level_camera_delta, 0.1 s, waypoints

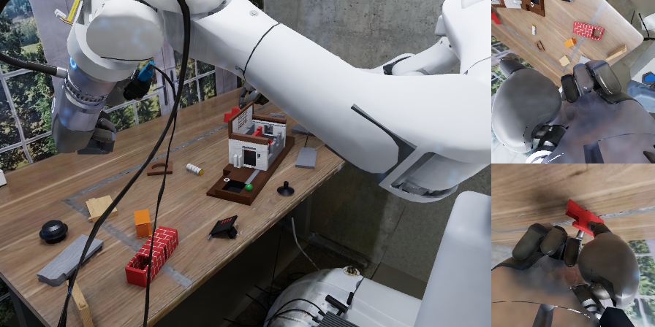R -17 479 1283, -38 92 5, -5 3 -100, 7, tips -62 -152 225, -62 -168 225, -38 -144 129, -10 -143 128, 2 -156 117. L -205 237 575, 34 64 69, -75 63 -21, 95, tips -80 111 222, -82 224 220, -30 148 125, -9 148 127, 6 160 114. Camera 550, 0 48 88, 100 0 0

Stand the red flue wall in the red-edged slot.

R501475501501500501493t500500500i500500500 L500500501
